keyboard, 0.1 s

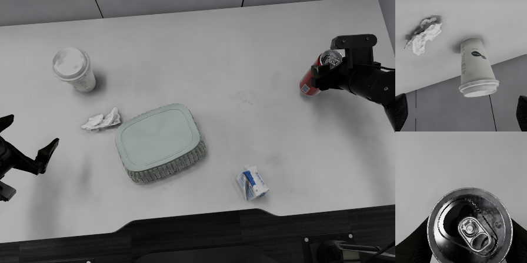R 295 701 343, -18 77 61, 97 2 26, 55. L -350 687 185, 26 64 72, -88 -15 45, 99. Camera 859, 0 96 26, 100 0 0

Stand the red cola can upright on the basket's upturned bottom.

R> a13 r4 s4 q1 x41
